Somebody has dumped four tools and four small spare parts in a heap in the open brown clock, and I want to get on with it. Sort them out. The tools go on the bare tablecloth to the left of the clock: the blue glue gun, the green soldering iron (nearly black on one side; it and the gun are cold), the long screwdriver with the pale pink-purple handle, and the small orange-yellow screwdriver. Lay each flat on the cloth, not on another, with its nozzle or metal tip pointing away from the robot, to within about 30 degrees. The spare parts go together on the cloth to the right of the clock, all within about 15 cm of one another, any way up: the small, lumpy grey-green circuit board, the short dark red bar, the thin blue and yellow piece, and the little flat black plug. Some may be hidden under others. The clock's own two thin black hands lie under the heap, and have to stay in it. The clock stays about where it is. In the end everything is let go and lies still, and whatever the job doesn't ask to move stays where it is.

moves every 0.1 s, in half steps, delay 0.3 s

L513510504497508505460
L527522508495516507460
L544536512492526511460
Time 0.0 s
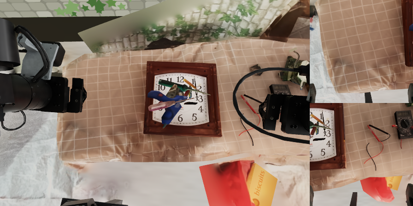C567 R570601292506588547599499490099 L445603303504590544600499493098

L555548516488532516479
L558550522488536518488
L558550522489538520500
L556548522491538520500
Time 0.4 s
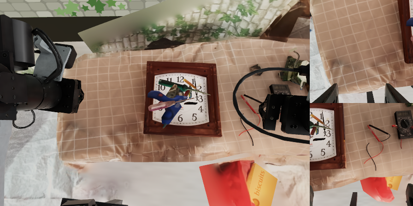C567 R570601292506588547599499490099 L452608304506591540598502482039

L555548520491540520500
L555548520490540518500
L555550520490542516500
L557550520490542516500
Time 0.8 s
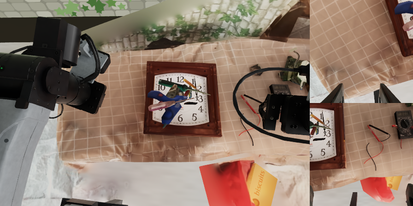C567 R570601292506588547599499490099 L462616307506594532592508461038

L559550520488542516500
L559550518488544514500
L559550518488544514500
L559544520492544511500
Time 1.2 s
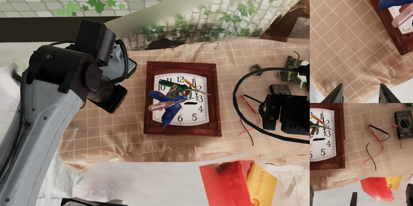C567 R570601292506588547599499490099 L472624311505597525581511442038

L564538521491544509500
L564536523493546507500
L566534523491546507500
L565538519491546505500
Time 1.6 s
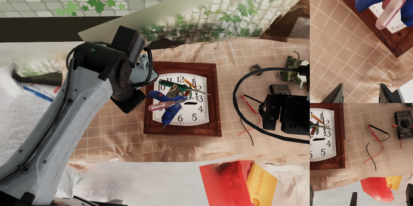C567 R570601292506588547599499490099 L482634313504599516566510425038

L565540519489548506500
L544526510492534503500
L542522508492532501500
L539518505492530499500
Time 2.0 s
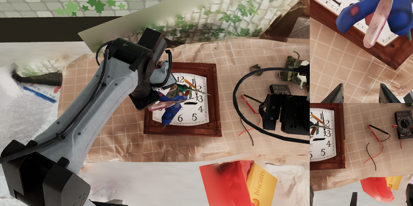C567 R570601292506588547599499490099 L492641317503599511547508412038

L543520504490530499500
L534520497490524499500
L527518494490520499500
L521514495490518499500
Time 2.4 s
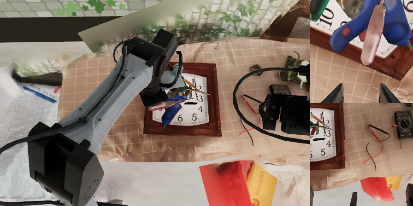C567 R570601292506588547599499490099 L498645320503600509534507406038

L524514497492516499500
L521514495490516499500
L521514491490514499500
L521512493492514499500
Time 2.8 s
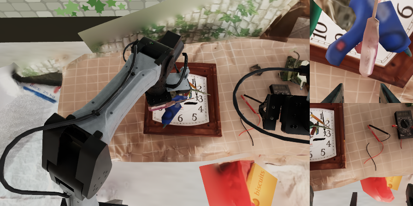C567 R570601292506588547599499490099 L501648321503600506526505404038

L519512491492512499500
L519512491492512499500
L515508492492508499500
L511504492494506499500
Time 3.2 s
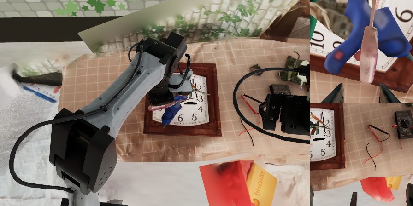C567 R570601292506588547599499490099 L503650321503600505522504402038

L509500493494506499500
L509498491494504499500
L509498491494504499500
L509500491494504499500
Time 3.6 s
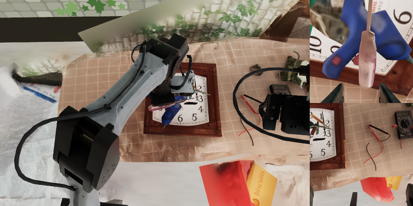C567 R570601292506588547599499490099 L504651321502600504520503402038

L507502489494504499500
L503504490494502499500
L499502492
L499500496
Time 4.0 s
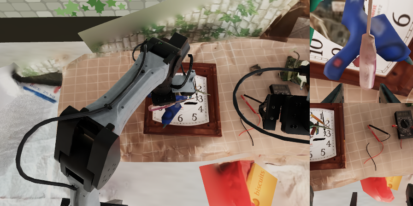C567 R570601292506588547599499490099 L505651321503600503519502402038

hold
hold
hold
hold
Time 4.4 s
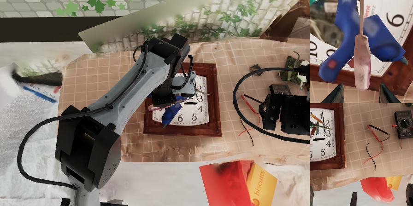C567 R570601292506588547599499490099 L505651320504600501518500402038

L500516502
L502528502
L502534500
L502538498
L502536500
L502532502
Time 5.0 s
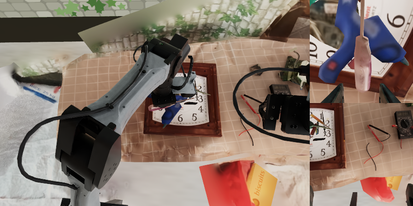C567 R570601292506588547599499490099 L505654320504600501518500402038

L502532502
L502530500
L502530500
L502528500
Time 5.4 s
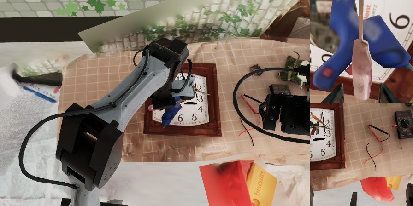C567 R570601292506588547599499490099 L505657320504600501518500402038

L502524498
L502518498
L499514496
L501512496
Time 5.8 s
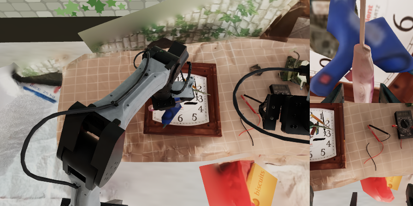C567 R570601292506588547599499490099 L505659320504600501518501402038

L499512496
L499512496
L499510496
L500506498
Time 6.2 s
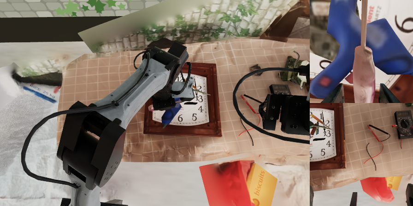C567 R570601292506588547599499490099 L506660320504600502518501402038

hold
hold
hold
hold
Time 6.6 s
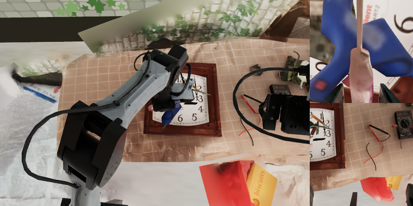C567 R570601292506588547599499490099 L505661320504600501518500402038

L500498500500500502462
L500498500500500502462
L498498500500500502484
L498498500500500502485
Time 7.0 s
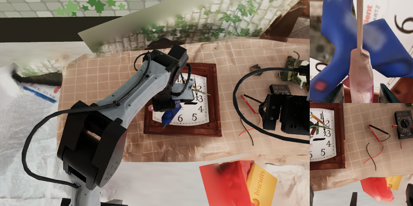C567 R570601292506588547599499490099 L506661320504600501518500402016

L498498502500500502485
hold
L498484500
L496470501
L496444501
L496422503
L480426503500492498490
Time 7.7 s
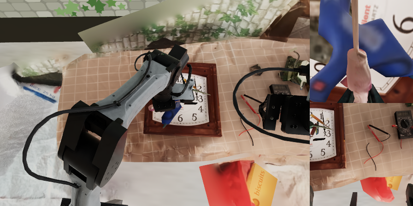C567 R570601292506588547599499490099 L505660319503600500517500402015

L462438501496484499490
L449462497492470501490
L446468502492458499490
L450474505495450497490
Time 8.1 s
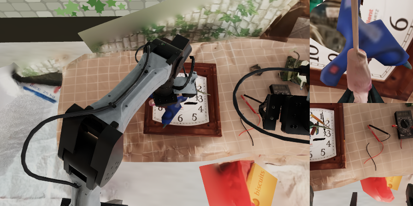C567 R570601292506588547599499490099 L505652321503600501519500402015

L456476504495448497490
L460478506497448496490
L460480504495446497490
L460484504495446497490
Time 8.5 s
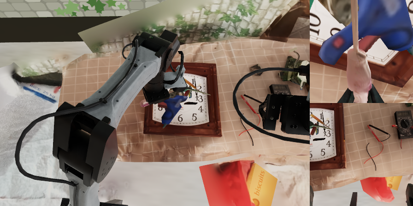C567 R570601292506588547599499490099 L496651321500600497539497408015

L460486504495444497490
L460488504495444497490
L460490502496446499490
L460494502494446499490
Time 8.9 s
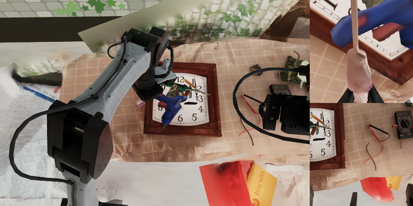C567 R570601292506588547599499490099 L490651323500600494562495421015

L458498500492446501490
L458504500492444501490
L460510500492444501490
L464518499490444501490
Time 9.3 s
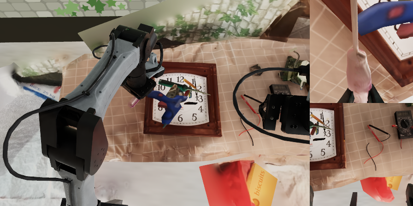C567 R570601292506588547599499490099 L484651324501600493580495440015

L465526497488446504490
L469534498488446504490
L471536498490444503490
L476538499493444505490
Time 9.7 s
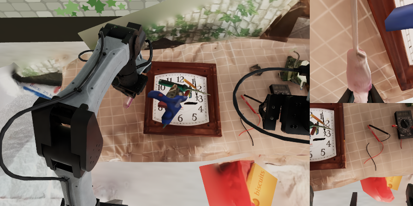C567 R570601292506588547599499490099 L477653325501599490594496466015

L480538503495444505490
L484546504495452505490
L486550504496460503490
L488544504498470502490
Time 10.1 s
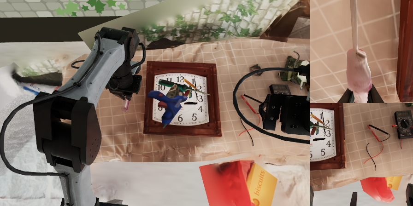C567 R570601292506588547599499490099 L474659324500599485600499491015

L492536503500480500490
L495530507502488498490
L495528507502492498490
L494528503
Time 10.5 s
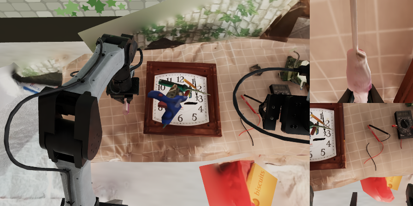C567 R570601292506588547599499490099 L473665324500599483600501504015

L494526503
L494524501
L494522503
L494520501
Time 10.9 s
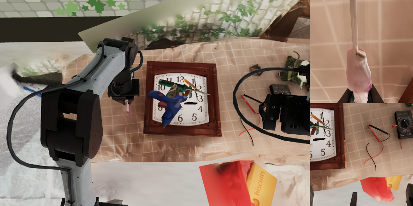C567 R570601292506588547599499490099 L473669324500599484600501505015

L494516501
L494510499
L492506499
L492504497
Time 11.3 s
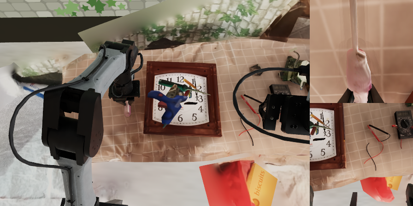C567 R570601292506588547599499490099 L473671324500599484600500506015

L492504497
L492504497
L493502497
hold
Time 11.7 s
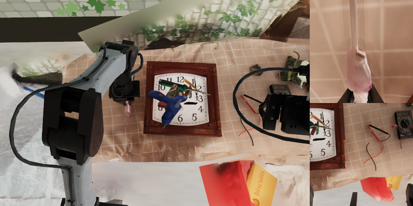C567 R570601292506588547599499490099 L473672324501599484600500506015

hold
hold
hold
hold
